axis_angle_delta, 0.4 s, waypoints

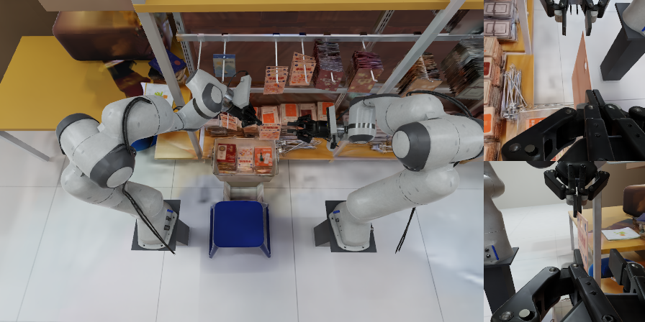R 337 -160 709, 9 100 -2, 99 -9 -8, 34. L 341 -23 741, -13 -71 -69, -99 9 10, 3. Camera -244 23 1705, 39 2 -92, 1 -100 -2

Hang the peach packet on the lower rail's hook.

right position: 0.1 0.3 0.7; rotation: 0.99 0.06 -0.13 0.6; gripper: 3.5
left position: 0.0 -0.5 0.4; rotation: -0.84 -0.53 0.12 0.6; gripper: 0.0
